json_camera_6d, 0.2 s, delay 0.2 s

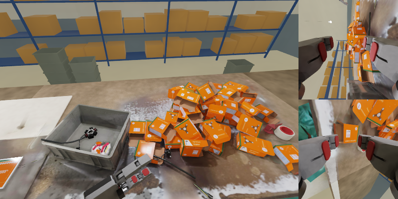R 848 276 621, -5 40 92, -10 -91 39, 71. L -6 305 599, 83 -35 43, 0 78 62, 105. Base. Camera 768, 0 -78 -63
{"right": {"position": [0.848, 0.276, 0.621], "rotation": [-0.994, 0.069, -0.089, -0.099, -0.914, 0.393], "gripper": 0.071}, "left": {"position": [-0.006, 0.305, 0.599], "rotation": [0.557, 0.519, -0.649, 0.000, 0.781, 0.625], "gripper": 0.105}, "base": [0.000, 0.000, 0.000]}

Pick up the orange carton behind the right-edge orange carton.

{"right": {"position": [0.849, 0.291, 0.631], "rotation": [-0.996, 0.041, -0.075, -0.066, -0.928, 0.367], "gripper": 0.063}, "left": {"position": [-0.006, 0.307, 0.599], "rotation": [0.555, 0.521, -0.648, -0.001, 0.780, 0.625], "gripper": 0.105}, "base": [0.000, 0.000, 0.000]}
